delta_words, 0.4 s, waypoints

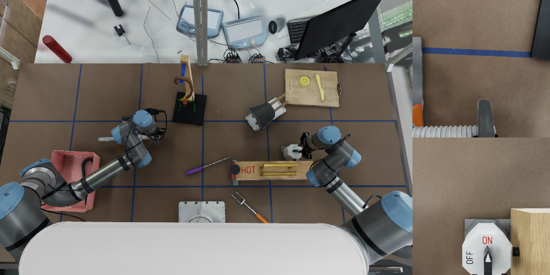R 494 1276 244, -1 100 0, 1 0 -100, 30. L -294 1366 343, 0 100 0, 100 0 5, 17. Camera 1460, 0 97 23, 100 0 0

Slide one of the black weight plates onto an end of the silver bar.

R right 0 open 1 L left 59 near 2 tipaway 0 close 17
